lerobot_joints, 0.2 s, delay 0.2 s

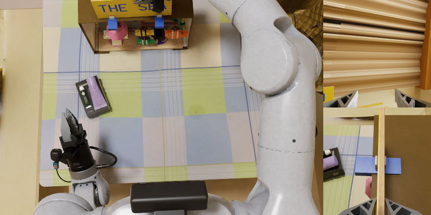R joints 18 -86 -52 -40 96 6 66, 560 56 331, 0 64 -77, 100 0 0, 5. L joints -39 86 89 -113 -103 -1 -59, 270 246 284, 85 14 51, -52 7 85, 29. Camera 91 11 1116, 22 -1 -98, -5 -100 0
{"right_j1.pos": 17.9, "right_j2.pos": -86.0, "right_j3.pos": -51.8, "right_j4.pos": -40.3, "right_j5.pos": 95.6, "right_j6.pos": 6.3, "right_j7.pos": 66.1, "right_grip.pos": 6, "left_j1.pos": -39.3, "left_j2.pos": 86.1, "left_j3.pos": 88.8, "left_j4.pos": -113.2, "left_j5.pos": -103.1, "left_j6.pos": -0.8, "left_j7.pos": -59.1, "left_grip.pos": 35}

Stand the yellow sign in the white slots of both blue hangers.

{"right_j1.pos": 17.7, "right_j2.pos": -86.1, "right_j3.pos": -51.8, "right_j4.pos": -40.2, "right_j5.pos": 95.6, "right_j6.pos": 6.3, "right_j7.pos": 66.0, "right_grip.pos": 27, "left_j1.pos": -39.3, "left_j2.pos": 86.1, "left_j3.pos": 88.8, "left_j4.pos": -113.2, "left_j5.pos": -103.1, "left_j6.pos": -0.8, "left_j7.pos": -59.1, "left_grip.pos": 36}
